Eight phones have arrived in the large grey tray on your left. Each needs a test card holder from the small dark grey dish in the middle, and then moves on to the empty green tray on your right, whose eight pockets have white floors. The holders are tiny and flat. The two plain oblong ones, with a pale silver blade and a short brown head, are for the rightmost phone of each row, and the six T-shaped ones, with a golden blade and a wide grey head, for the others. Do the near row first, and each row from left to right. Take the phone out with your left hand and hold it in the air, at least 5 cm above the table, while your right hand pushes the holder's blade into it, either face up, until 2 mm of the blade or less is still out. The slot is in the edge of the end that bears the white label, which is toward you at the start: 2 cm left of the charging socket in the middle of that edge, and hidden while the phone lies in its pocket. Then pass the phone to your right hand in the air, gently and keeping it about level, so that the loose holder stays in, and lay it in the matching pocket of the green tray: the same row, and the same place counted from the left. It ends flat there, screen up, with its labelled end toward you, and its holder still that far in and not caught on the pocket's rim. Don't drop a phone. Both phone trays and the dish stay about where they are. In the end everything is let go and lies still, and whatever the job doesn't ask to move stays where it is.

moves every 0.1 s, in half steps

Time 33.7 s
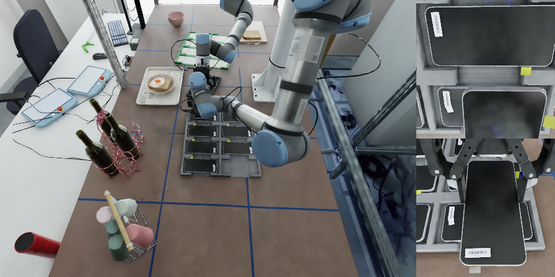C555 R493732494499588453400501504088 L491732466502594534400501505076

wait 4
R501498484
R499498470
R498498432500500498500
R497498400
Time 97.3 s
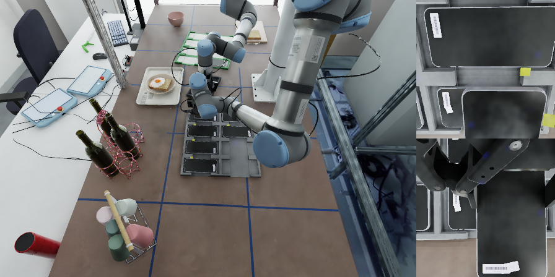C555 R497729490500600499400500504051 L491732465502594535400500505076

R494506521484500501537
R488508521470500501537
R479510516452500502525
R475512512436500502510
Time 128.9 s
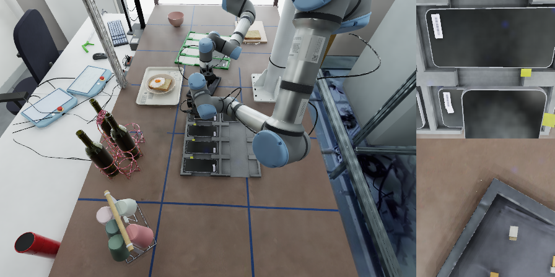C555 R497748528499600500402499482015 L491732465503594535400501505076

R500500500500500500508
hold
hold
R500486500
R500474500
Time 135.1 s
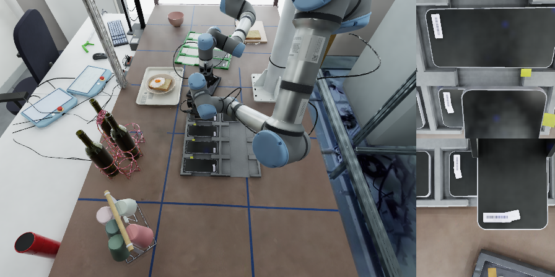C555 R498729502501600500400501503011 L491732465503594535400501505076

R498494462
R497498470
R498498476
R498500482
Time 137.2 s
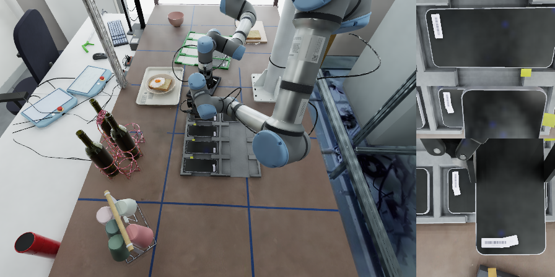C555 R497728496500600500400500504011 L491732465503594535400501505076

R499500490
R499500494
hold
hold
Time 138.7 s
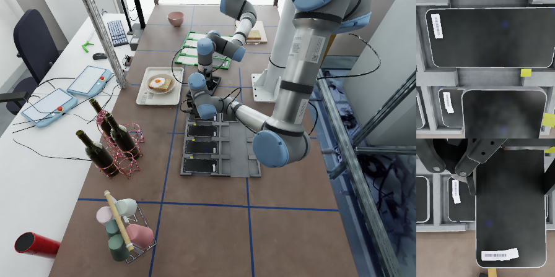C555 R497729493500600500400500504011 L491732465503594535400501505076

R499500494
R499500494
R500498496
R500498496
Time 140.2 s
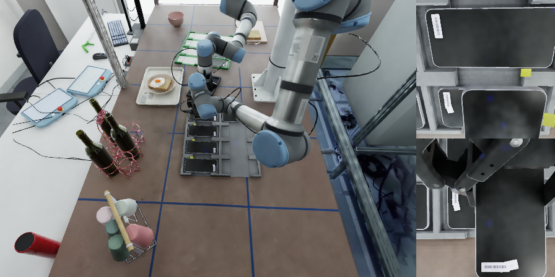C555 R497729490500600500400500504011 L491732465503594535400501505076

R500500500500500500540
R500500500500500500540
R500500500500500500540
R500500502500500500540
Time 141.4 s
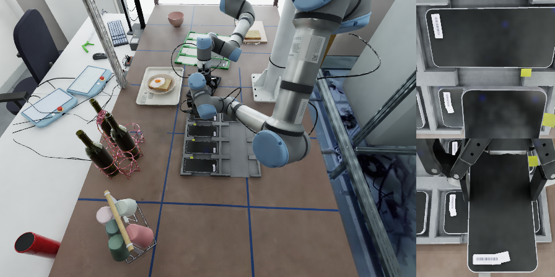C555 R494731492499597475400499504087 L491732465503594535400501505076

R483504510448500501500
R487502509460500500500
R491500507474500500500
R495502507484500499500
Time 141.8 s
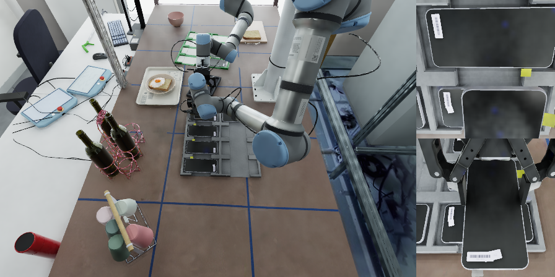C555 R493731492498590457400499504087 L491732465503594535400501505076

R495504507492500499500
R497502506
R497502506
R499502506
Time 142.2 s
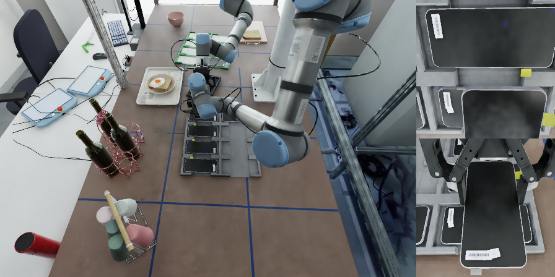C555 R492731492498589455400500504087 L491732465503594535400501505076

R498502504
hold
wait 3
R501500486
R499500470500500498500
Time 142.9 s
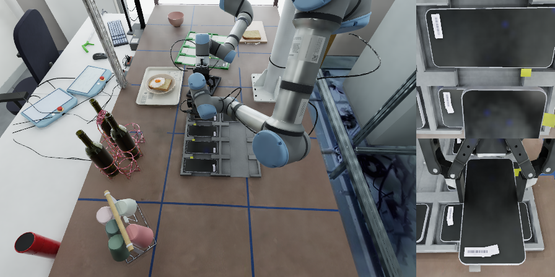C555 R492731493499589455400500504087 L491732465503594535400501505076

R498498434
R499498400498500496500
R501498383
R503498379
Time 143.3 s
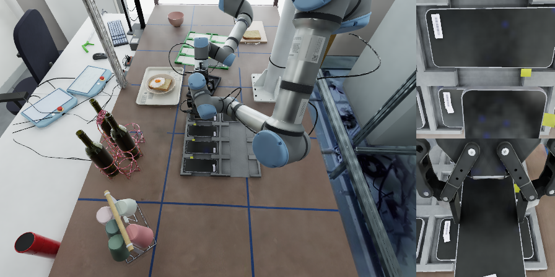C555 R491731484500589455400502504087 L491732465503594535400501505076

R503498399
R503496421
R503496447
R503498466
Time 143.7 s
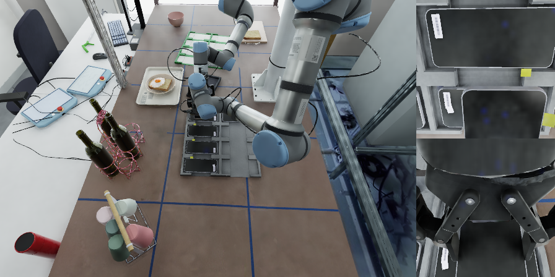C555 R491731474500589455400502504087 L491732465503594535400501505076

R502498480
R503498486
R503498490500498500460
R503498492500498500460
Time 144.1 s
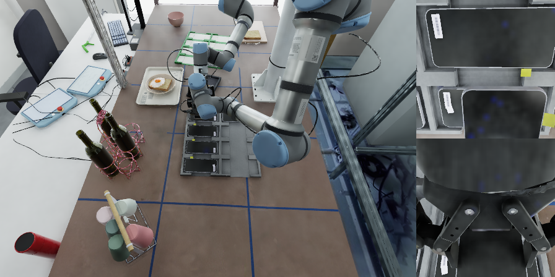C555 R491731473500589455400502504087 L491732465503594535400501505076

R503498494500498500460
R504498496
R502498498500500500460
R502498498500500500460
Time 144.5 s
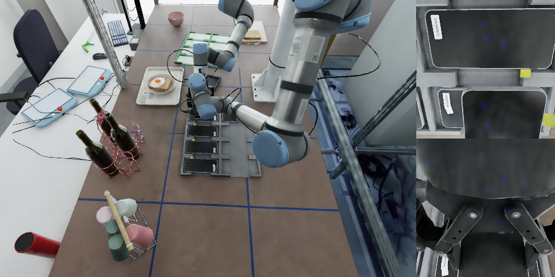C555 R491731472501589455400502503076 L491732465503594535400501505076

R502498498500500500460
L502500502502500500514
L502498502502500500512
L500498502502500500512
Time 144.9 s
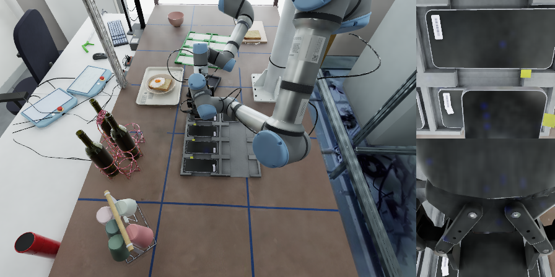C555 R491731472501589455400503503076 L491732465503594535400501505076

L500498502502500500512
L500488498500500500510
L499478492
R499500512500504502490 L504454482500504500500
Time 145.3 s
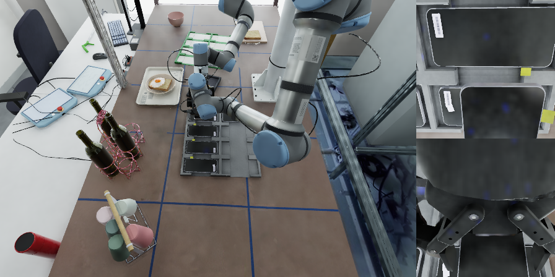C555 R492731472501589455400503503076 L491731465503593536400501505088

R502500520500506502490 L512432473500510500500
R508502547500514500490 L534440475500528500500
R515504573500520500490 L554452481498544500500
R525506612500530500490 L587474490498568502500
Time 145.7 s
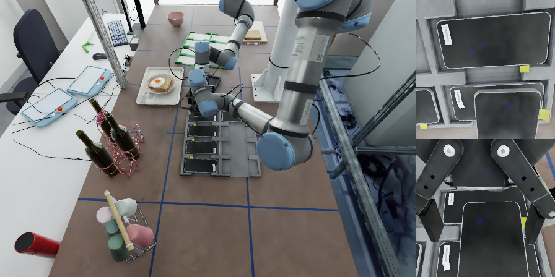C555 R492731476498589455400502508076 L494724462506593535401501515088

R531506644498540500490 L612492498498586502500
R538506673498548500490 L633506502498602502500
R542506695498554500490 L647514504498612500500
R546506709498558500490 L653518506498616500500
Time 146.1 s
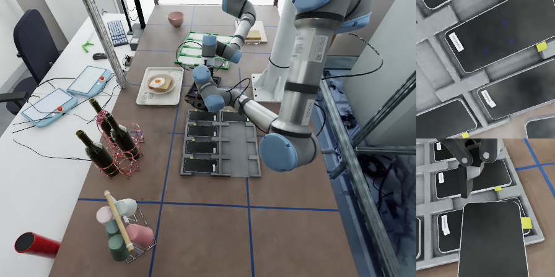C555 R496732492491589455403502524076 L506724462516594530412500547088

R546504717500560502490 L657520505498620500500
R547504721500560502490 L659520505498620502500
R547504721500562502490 L659520503500620502500
R549504722500562502490 L649520502500614502500
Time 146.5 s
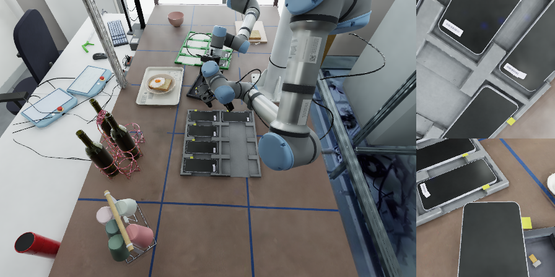C555 R501733518479589459412501547076 L525726464528594518445500583088

R549504722498562502490 L639518501500608502500
R549504722498562502490 L619516501500592502500
R547502721498560502490 L602512500500580502500
R547502721498560502490 L576508501500560500500
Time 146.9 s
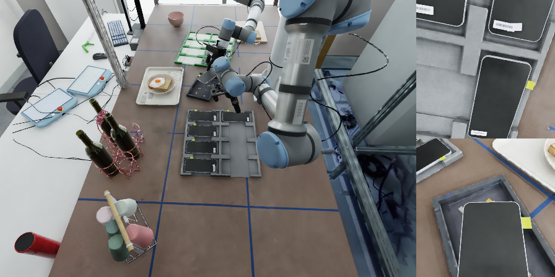C555 R507734548468588466429501571076 L543729464532595504488500599088

R547502721500560502490 L558506501500544500500
R547502721500562502490 L536504501500528500500
R547504721500562502490 L522502502500516500500
R547504721500562502490 L512500501500508500500
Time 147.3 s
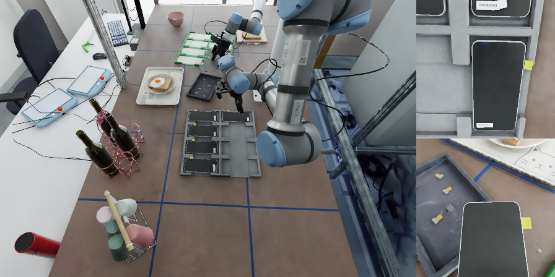C555 R513735574459588476449500586076 L548729464532595499502500600088

R549504722500562502490 L506500501
R549502722500562502490
R549502720500562502490
R547502721500560502490
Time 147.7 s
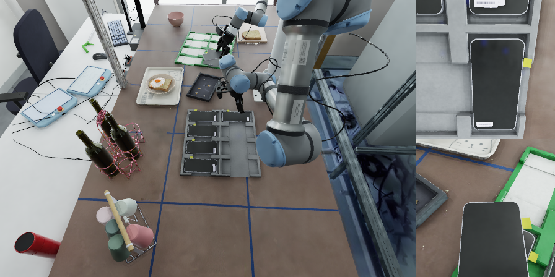C555 R519736601454588487473500596076 L549729464532595499503500600088

R547502721500560502490
R546502713500558502490
R545502707500558502490
R542506687500552502490
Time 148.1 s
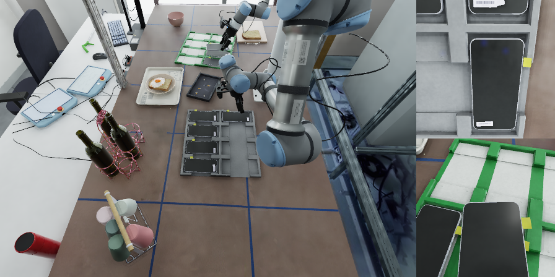C555 R525736627452588499498500600076 L549729464532595499504500600088

R536508669500548502490
R529516638500538502490
R525524614500532502490
R517528579500522500490
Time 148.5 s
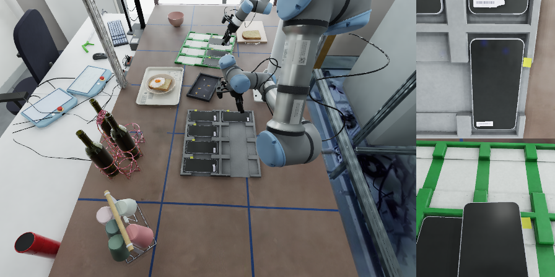C555 R528738643452587507514500599076 L549729464532595499504500600088

R511532553500514500490
R507524531500508500490
R504516518
R501508512
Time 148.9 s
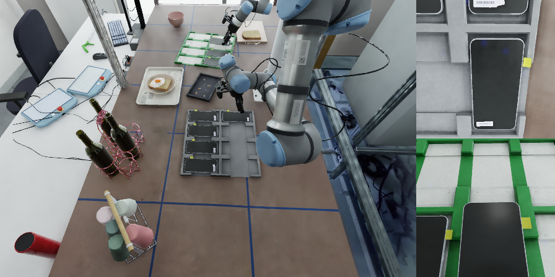C555 R529741649452587510520500598076 L549729464532595499504500600088

R501504508
R501502506
R500502504
hold
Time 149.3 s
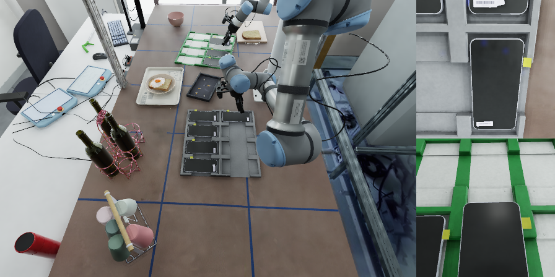C555 R529742649452587510520500598076 L549729464532595499504500600088

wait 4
R500506500 L492514499
R502514500498500500490 L484526499
R502530498496500498490 L466562501498502502500
R504542496494500499490 L450592503
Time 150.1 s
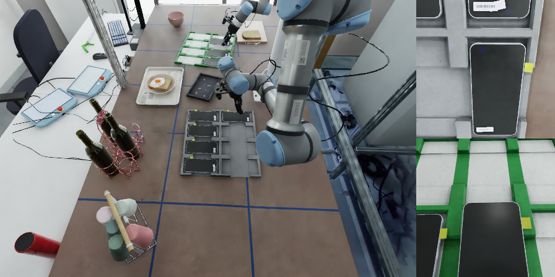C555 R530743650452587510520500598076 L547732464532595499504500600088

R502544496 L452608502
R504542496 L458612502
R504534496 L472596501
R504528496 L484578499
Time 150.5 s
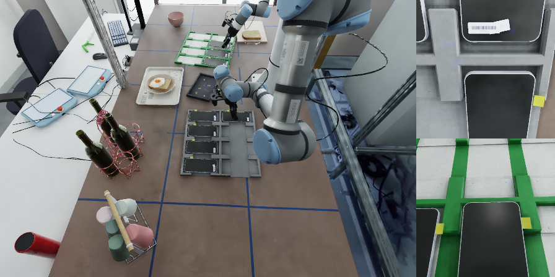C555 R530748650452588508520502598076 L542745464532595498504501600088

R502518496 L492552501
R502512496 L498532500
R502506496 L500518500
R502504498 L500508500
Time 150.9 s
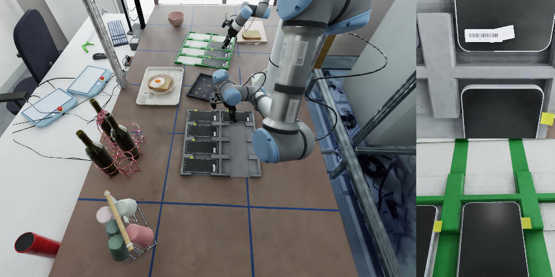C555 R530750650453588508520502598076 L541750464531595498504501600088

R502502498500500500514 L500506500500500500460
R502502498500500500512 L500504500500500500460
R502502498500500500512 L502502500500500500460
R500502498500500500512 L502500500
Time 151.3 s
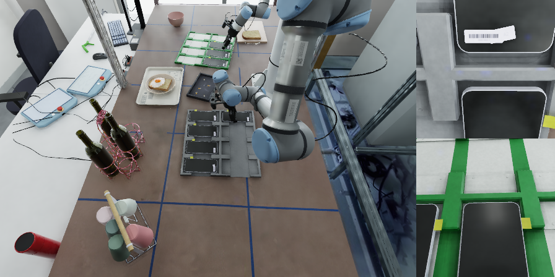C555 R530750649453588508520502598082 L541751464531595498504501600076

R500500500500500500511 L502498500500500500460
L500498500500500500460
L500498500500500500460
hold
R500486502 L500486500
R500472502 L500474500
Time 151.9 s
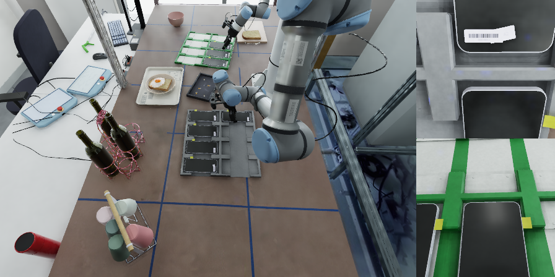C555 R530750649453588508520502598087 L541750464531595498504501600076

R497438494500496500500 L498438500500498500490
R495408488500492498500 L496408500
R484406461499478494500 L480392500500482500490
R476414438499466490500 L466388499500468500490
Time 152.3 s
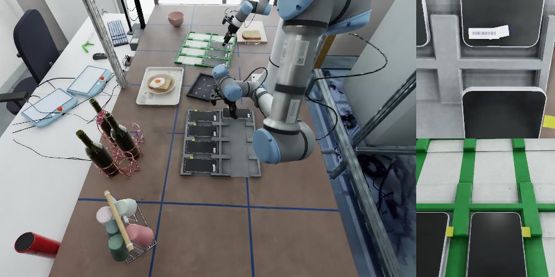C555 R529741647453588506516502599087 L540741465532595499502501600076

R462438399501444484460 L436412500500442498490
R450460370500428480460 L412438500500418498490
R441474341502414478460 L388462500502398498490
R433484325504406476490 L371478500502384498490
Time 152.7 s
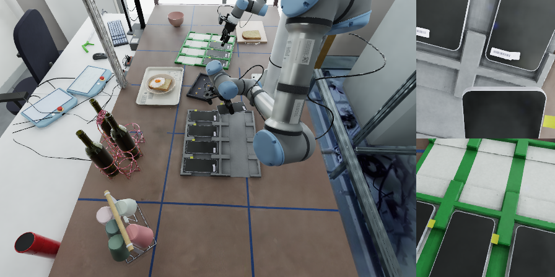C555 R524736633460592495489501599066 L531733465531595509472500596076

R431490322506400475460 L359490499502374496490
R429492318510398475460 L353494498502370496490
R429492318512396477466 L353496498502370496490
R427492316514396479466 L353496500504370496490
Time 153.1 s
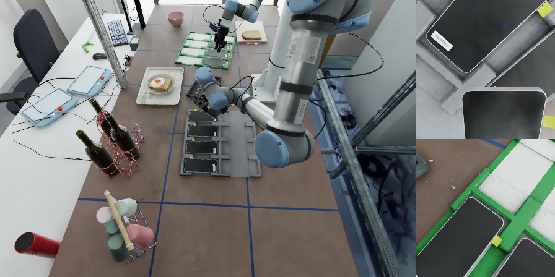C555 R517735614473595486454500589037 L516733465524594522431501573076

R427492316518396480477 L363494501504380498490
R427492318518396482492 L373496500504388498490
R429492318523398484500 L394496500504406500490
R429492318523398486500 L409496498502422500490
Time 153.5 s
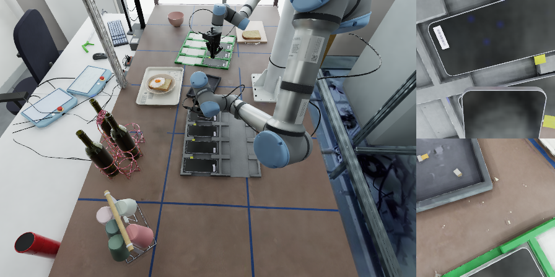C555 R508735592488598485421499561013 L500732465512594532405501531076

R429490320525398488500 L434496498502442500490
R429490322525400490500 L450496499502458500490
R435494337524408494500 L468496499502474500490
R440498351522416496500 L480496500502486500490
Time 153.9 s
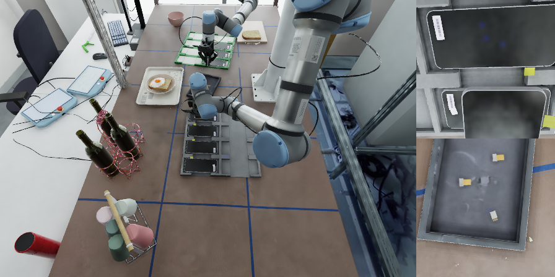C555 R499735569498600493402499518013 L492732465504594535400501507076

R453520384518434498500 L488498499500492500490
R466544411514448499500 L494498501
R478552442508466499500 L496498500
R487554465506480499500 L496498498
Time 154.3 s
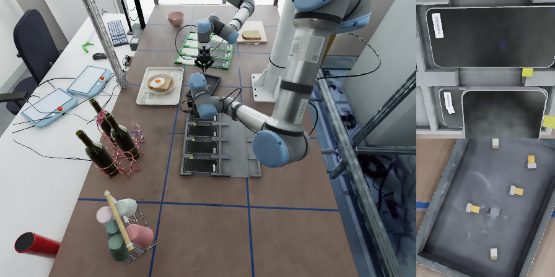C555 R494739557500600499400500495013 L491732465503594535400501505076

R492538481502488500500
R497524490
R497514494
R500506496
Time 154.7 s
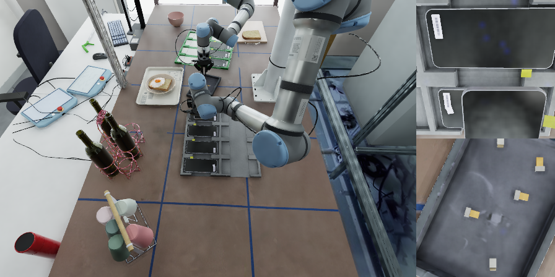C555 R494742556500600500400500491013 L491732465503594535400501505076

R500504496
R500502498
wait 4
R498512500
R498524498500502500500
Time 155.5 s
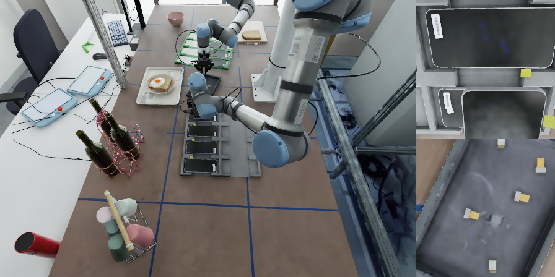C555 R494743555500600500400500491013 L491732465503594535400501505076

R498534498
R498538498
R500532500
R500526500
